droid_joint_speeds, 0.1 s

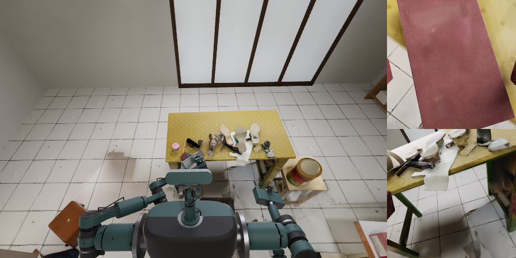R joints 85 -98 78 135 -20 -34 -154, 313 -425 122, 93 -1 -37, -13 -94 -30, 86. L joints -156 -132 142 -31 24 86 -101, 547 31 17, 47 27 -84, 58 -81 6, 86. Camera -114 -27 1198, 63 1 -78, 0 -100 -2

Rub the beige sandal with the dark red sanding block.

[0.00, 0.00, 0.00, 0.00, 0.00, 0.00, 0.00, 0.00, -0.01, 0.01, -0.01, 0.04, 0.00, -0.05, 0.00, 0.00]
